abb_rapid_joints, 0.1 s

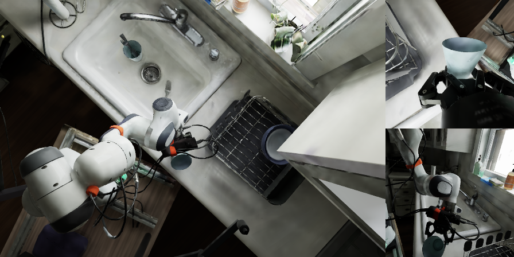R joints -12 -9 -24 -160 -46 133 -39, 211 -254 256, -39 -31 -87, -66 75 3, 70. Camera 274 -294 1629, 3 2 -100, 42 -91 0
MoveAbsJ [-12.0,-8.9,-23.8,-160.3,-45.8,133.3,-39.0], vmax, fine, tool0;
g_MoveTo 70.1;

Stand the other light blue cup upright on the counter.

MoveAbsJ [-6.7,4.0,-15.2,-152.9,-50.4,117.8,-23.1], vmax, fine, tool0;
g_MoveTo 29.6;
